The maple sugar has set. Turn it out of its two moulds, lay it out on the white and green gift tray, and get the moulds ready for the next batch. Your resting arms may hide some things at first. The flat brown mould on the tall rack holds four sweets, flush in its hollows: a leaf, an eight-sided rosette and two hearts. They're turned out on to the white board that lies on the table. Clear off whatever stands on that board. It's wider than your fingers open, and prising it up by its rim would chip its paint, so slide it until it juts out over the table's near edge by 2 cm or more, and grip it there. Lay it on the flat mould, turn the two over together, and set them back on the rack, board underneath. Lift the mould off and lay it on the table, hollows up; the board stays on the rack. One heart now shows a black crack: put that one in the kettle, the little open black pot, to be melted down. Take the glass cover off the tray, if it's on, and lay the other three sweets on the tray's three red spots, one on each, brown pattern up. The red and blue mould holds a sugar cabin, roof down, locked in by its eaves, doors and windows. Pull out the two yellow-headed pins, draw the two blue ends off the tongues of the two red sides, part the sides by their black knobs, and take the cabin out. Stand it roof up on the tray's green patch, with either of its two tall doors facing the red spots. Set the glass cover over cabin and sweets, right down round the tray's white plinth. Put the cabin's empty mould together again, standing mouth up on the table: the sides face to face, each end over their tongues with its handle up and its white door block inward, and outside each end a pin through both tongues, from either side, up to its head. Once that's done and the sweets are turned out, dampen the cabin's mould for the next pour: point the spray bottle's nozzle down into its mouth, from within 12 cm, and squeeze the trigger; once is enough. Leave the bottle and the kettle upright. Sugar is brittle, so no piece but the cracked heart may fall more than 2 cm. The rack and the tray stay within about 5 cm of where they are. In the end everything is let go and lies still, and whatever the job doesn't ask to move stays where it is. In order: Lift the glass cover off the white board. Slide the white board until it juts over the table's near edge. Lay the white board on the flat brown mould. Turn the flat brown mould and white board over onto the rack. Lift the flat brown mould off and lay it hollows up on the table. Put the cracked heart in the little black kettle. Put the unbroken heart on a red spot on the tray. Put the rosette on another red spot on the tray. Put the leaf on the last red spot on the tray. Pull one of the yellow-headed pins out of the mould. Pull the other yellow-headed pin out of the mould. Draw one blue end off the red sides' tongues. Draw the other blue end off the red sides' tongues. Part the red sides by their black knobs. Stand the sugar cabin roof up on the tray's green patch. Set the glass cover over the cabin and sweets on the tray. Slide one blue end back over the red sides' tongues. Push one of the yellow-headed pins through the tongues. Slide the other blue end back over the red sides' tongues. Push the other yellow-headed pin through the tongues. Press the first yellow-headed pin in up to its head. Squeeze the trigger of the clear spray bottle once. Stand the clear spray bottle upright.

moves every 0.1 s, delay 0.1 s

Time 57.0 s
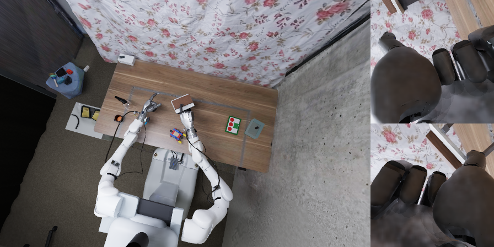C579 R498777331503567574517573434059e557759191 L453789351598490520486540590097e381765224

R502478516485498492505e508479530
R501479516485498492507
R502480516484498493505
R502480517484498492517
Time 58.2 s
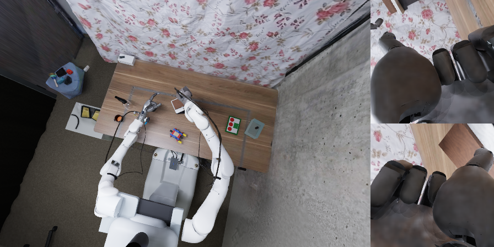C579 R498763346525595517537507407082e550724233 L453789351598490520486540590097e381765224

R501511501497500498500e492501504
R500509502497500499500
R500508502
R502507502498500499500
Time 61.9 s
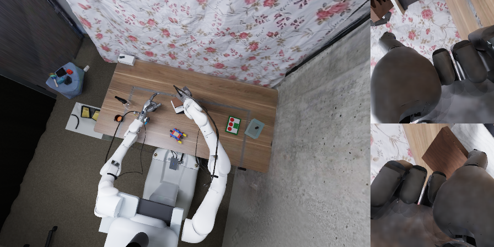C579 R499769348527596511537500407065e546723235 L453789351598490520486540590097e381765224

hold
hold
R494498494500500507490 L498494494503501500488
R488495487500500514490 L497489488506502501488
R487495483500501518490 L494484480509503501500
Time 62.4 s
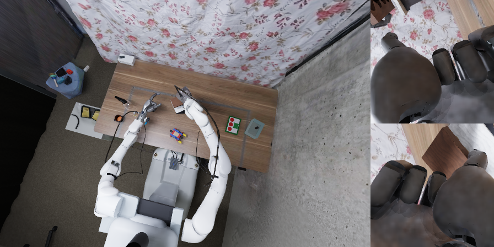C579 R497767346521597511537503407065e547725234 L453788350598490519487538592088e380765224

R486496482501501519490 L492482476510503501500
R485496482501501519490 L491481474511503502500
R485496481500501519490 L491480473511503502500
R484495481500501519490 L491480473511504501500
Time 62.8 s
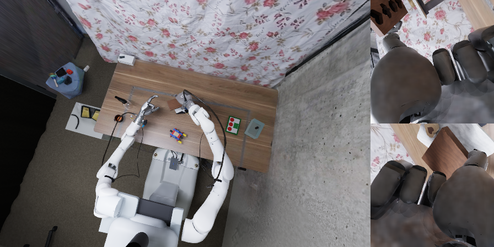C579 R491765339495599512534513407065e553734226 L451779341599489513490523597085e376764219

R485495482500502519490 L492480473511504501500
R485496482500502519490e499530475 L492480473511503502500
R485496481501501519490e497530474 L492479473512503502500
R484496481501501520490 L491479473512503502500
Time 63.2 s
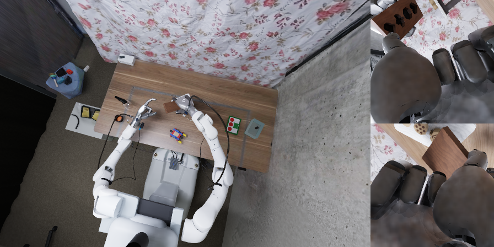C579 R484762332469594513528522407065e554744217 L448770330599489506495507600085e371763215

R484496480500501520490 L491479474511504502500
R485497481499501520490 L492479474511504501500
R485497481500501519490 L492479474512504501500
R484496481500501519490 L492479473511503502500
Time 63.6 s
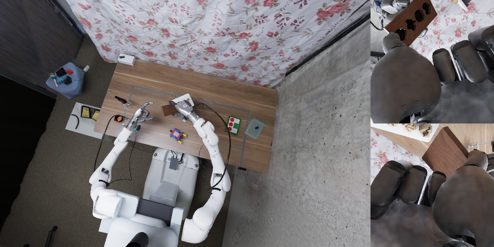C579 R478759325444582514520530407065e552754207 L445761320599490499500490599085e367761212

R482496480500501520490 L492479474511503502500
R482496480500501520490 L494481476510503501500
R483497480500501519490 L497484479509503501500
R490499487500500511490 L498490488505502501500
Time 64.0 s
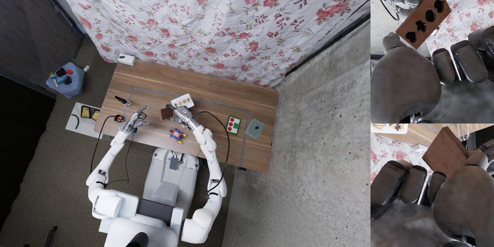C579 R471756317424563516509535407065e548762198 L443752310599492493505475597085e364760210

R491500489500500510490 L502493493503501501500
R490496490500501512490e484513485 L506495493503501501500
R488500488499501512490e482514484 L506495493503501500500
R493500492500500508490 L503496496
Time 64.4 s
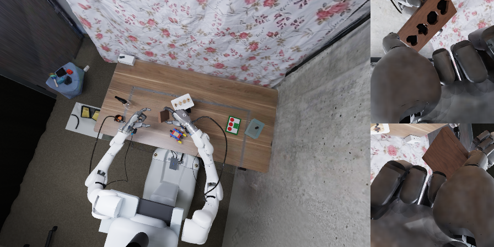C579 R467755313415551517503536407065e544766192 L444750307599494491507470595085e363759209

R495499494500500506490 L504497498
R495499495500501506490 L505498499
R493499493500500507490 L506499499
R493499493500500506490 L506499499
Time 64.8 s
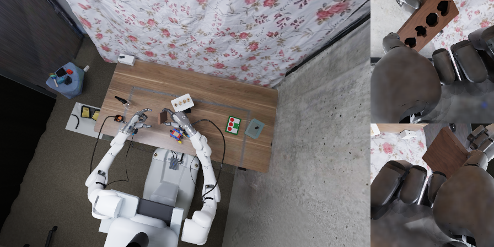C579 R465754311411543518499537407065e541769188 L446748306599494491507469595085e363760209

R494500494499500506490 L506499498
R494499493499500506490 L506499498501500500500
R495499495500500505490 L504499499
R497500497 L502498500
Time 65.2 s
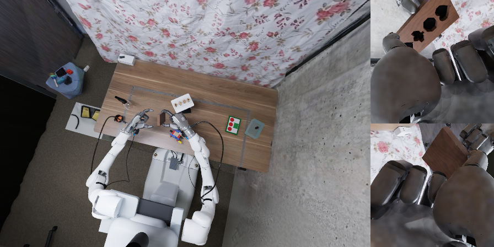C579 R464753308408536518496536407065e539770186 L448748305599494490507468595085e364760209

R498501499 L500498501
R499501499
R499501499
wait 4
L509500500
L516499499
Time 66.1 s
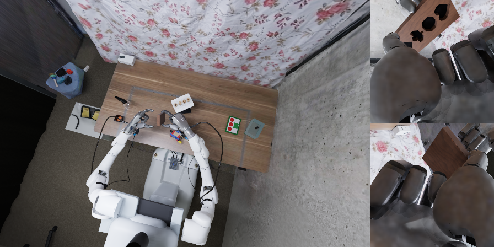C579 R463753308408534518496536407065e538771185 L449748305599494491507468595085e364760209

L514498498
L512498498
L512499499
L512499498
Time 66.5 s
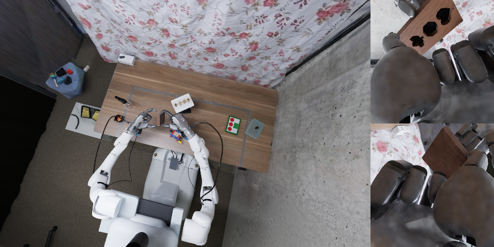C579 R463753308408534518496536407065e538771185 L454748305599494491507468595085e366762209

L510499499
L507499499
L507499498500500499489
L508499498500500500489
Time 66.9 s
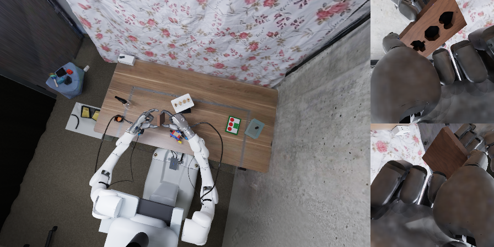C579 R463753308408534518496536407065e538771185 L457747305599494491507468595082e367763209

L509499498
L506499499
L504500499
L502500499
